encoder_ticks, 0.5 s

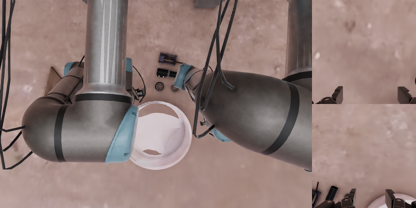R joints -109 -37 127 -179 -90 59, -458 -215 216, 0 -1 -100, -98 -22 0, 50. L joints 269 -17 121 -194 -90 -12, -416 106 98, -1 1 -100, 20 -98 -1, 87. Camera -247 -4 1282, -18 -1 -98, 1 -100 1
811,1623,3493,9,1025,2714,50,5110,1851,3425,-158,1020,1908,87

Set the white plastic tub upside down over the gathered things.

601,1635,3348,140,1024,2235,50,4820,1845,3416,-140,1021,1278,87
